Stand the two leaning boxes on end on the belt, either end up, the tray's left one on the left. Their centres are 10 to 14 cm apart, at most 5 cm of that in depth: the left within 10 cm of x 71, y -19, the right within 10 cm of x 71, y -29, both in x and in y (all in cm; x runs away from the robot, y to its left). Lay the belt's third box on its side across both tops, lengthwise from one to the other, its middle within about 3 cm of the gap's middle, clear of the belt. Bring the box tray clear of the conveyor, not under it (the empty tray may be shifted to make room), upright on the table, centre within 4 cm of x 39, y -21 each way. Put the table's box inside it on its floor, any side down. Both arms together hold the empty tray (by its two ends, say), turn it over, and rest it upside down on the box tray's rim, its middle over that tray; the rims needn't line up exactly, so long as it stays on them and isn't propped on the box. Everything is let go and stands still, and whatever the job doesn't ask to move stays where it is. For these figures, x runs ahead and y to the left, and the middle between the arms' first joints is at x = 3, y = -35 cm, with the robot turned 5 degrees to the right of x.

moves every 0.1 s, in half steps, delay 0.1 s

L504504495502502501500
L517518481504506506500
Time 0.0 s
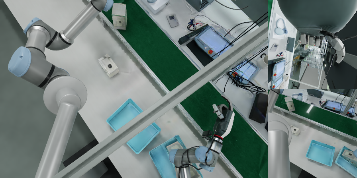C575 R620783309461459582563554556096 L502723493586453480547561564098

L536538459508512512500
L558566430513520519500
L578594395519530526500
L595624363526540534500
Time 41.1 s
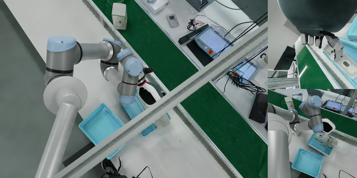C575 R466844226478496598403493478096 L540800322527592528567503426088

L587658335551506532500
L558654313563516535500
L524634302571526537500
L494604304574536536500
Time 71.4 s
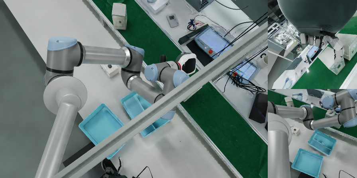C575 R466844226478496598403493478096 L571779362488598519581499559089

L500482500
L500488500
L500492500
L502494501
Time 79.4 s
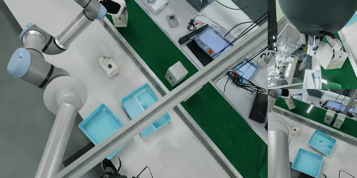C575 R466844226478496598403493478096 L479775464512586550599491492078

L471378413465496465490
L470370405463494461490
L477396424470496469490
L482426442478498477490
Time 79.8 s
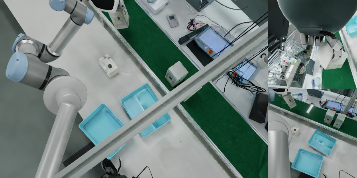C575 R466844226478496598403493478096 L476760454524589538597476496078

L490456465487500485490
L494478480494500493490
L498488490
L498494495
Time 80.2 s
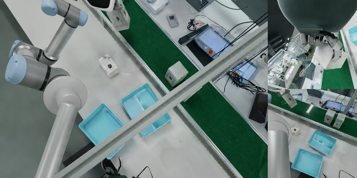C575 R466844226478496598403493478096 L474754449530590532595468499078

L499496497
hold
hold
hold
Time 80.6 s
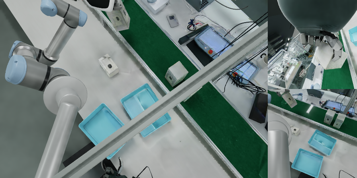C575 R466844226478496598403493478096 L474753448531590532595468499078

hold
hold
hold
hold
hold
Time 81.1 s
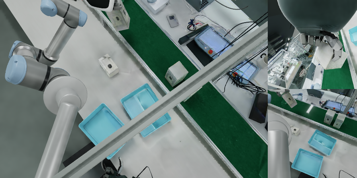C575 R466844226478496598403493478096 L474753448531590532595468499078

L511500496496500498490
L536500483488502497490
L576500462476502494490
L625498436461502489490
L672498406445502486490
L714500377430500484490
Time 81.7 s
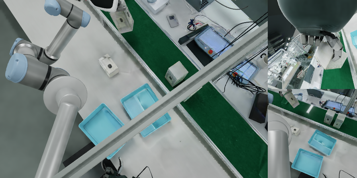C575 R466844226478496598403493478096 L482753445533591524594466501078

L677500395442500487490
L697504376433498487490
L712510356425494490490
L672510382438494492490
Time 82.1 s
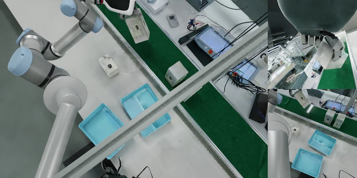C575 R466844226478496598403493478096 L505753431538592499592462511078

L691516358428492494490
L702526339421488495490
L661522367438490496490
L670530346430484499490
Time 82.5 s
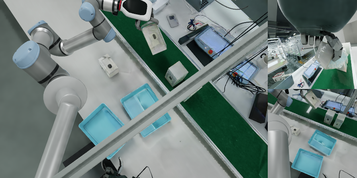C575 R466844226478496598403493478096 L528755415541587474590465525078

L670540333428480500490
L671550316421476504490
L632542353437480502490
L620548350438480505490
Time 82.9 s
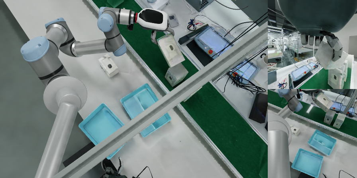C575 R466844226478496598403493478096 L549760396544576452588475541078

L603550355442478507490
L592552355446478508490
L580552363450478508490
L562544383459480508490
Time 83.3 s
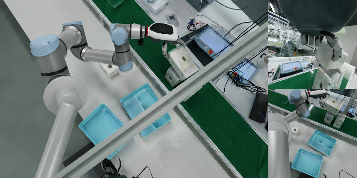C575 R466844226478496598403493478096 L562766378547564439584489553078

L542534412469486506490
L524522443480490504490
L513512466488494501490
L506504483495496502490
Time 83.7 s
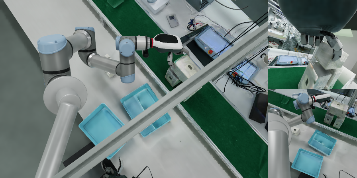C575 R466844226478496598403493478096 L568771367549556434581499559078

L503500493
L502498496
hold
hold
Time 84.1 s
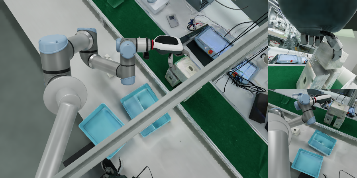C575 R466844226478496598403493478096 L569771365550556434580501560078

hold
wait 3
L500512500
L500526500
L502538501
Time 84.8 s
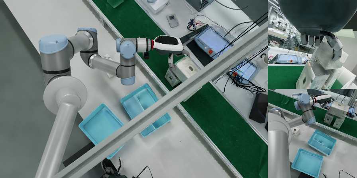C575 R466844226478496598403493478096 L569771365550556434580501560078

L502546501
L502548501
L501538503
L501526503
